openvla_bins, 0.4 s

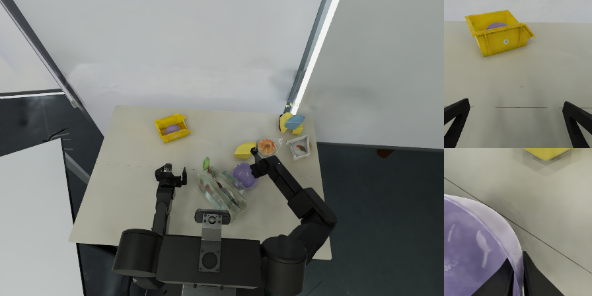R 162 127 1319, -32 35 88, 87 -27 42, 8. L -233 101 1270, 7 -60 80, 100 8 -3, 99. Camera 1243, 1 -50 -86

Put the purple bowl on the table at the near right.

129 126 127 129 129 128 0 128 128 128 128 128 128 253
